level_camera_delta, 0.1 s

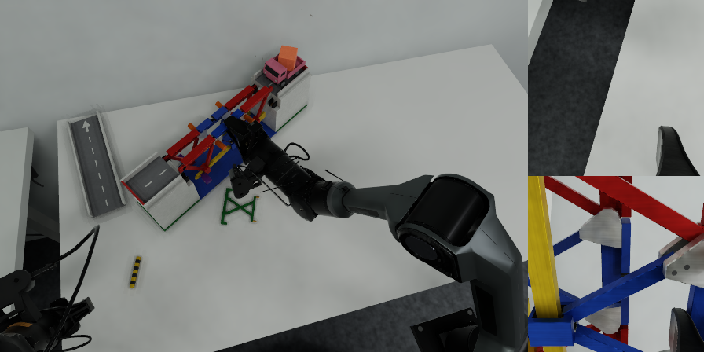R -64 593 389, -70 2 71, -2 -100 1, 18. L -331 613 42, -20 91 35, 86 0 51, 33. Camera 740, 0 90 43, 100 0 0

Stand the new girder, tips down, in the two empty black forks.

R499504498501505502486 L500500500500500500501
